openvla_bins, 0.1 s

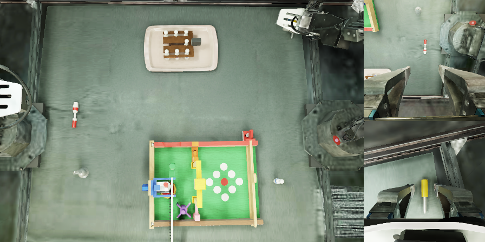R 355 -306 923, 10 -32 94, 97 22 -3, 35. L -307 -19 527, -1 18 98, -100 0 -1, 44. Camera 858, 2 -18 -98

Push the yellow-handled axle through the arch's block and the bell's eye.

128 128 128 128 128 128 180 128 128 128 128 128 128 225
